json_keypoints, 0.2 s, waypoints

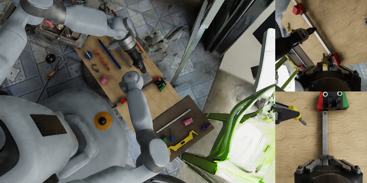R 426 28 179, 5 0 -100, -7 -100 0, 12. L 521 76 272, 7 -68 -73, 59 62 -53, 12. Camera 279 -181 1424, 13 17 -98, 81 -58 0
{"right": {"points": [419.7, 28.8, 298.9, 427.1, 44.3, 179.1, 424.8, 12.5, 179.1]}, "left": {"points": [513.4, 157.7, 359.1, 530.8, 85.5, 263.5, 511.9, 65.7, 280.4]}}

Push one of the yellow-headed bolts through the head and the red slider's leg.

{"right": {"points": [419.4, 28.8, 298.8, 426.6, 38.4, 179.0, 425.1, 18.4, 179.0]}, "left": {"points": [541.8, 142.6, 361.4, 549.6, 71.1, 264.9, 535.8, 59.9, 274.1]}}
